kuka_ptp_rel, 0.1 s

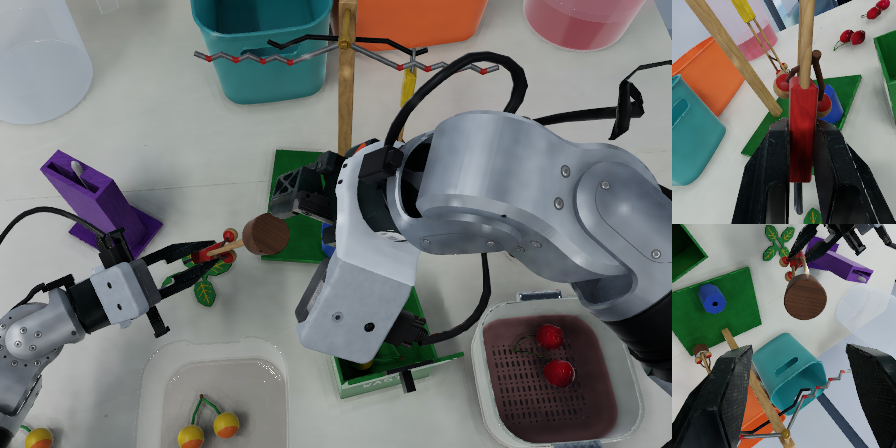R joints -146 -68 99 3 33 -24 72, 273 -35 318, 36 43 -83, 19 84 51, 53. L joints -37 56 -36 11 -35 -26 -36, 335 75 139, 43 -89 -13, -81 -32 -48, 12. Camera 80 -32 682, 45 -4 -89, -9 -100 0

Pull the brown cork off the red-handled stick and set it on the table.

R: PTP_REL {A1 0.38, A2 0.66, A3 0.11, A4 -0.20, A5 -0.16, A6 0.53, A7 -0.72}
R: GRIP(53.4)
L: GRIP(0.0)
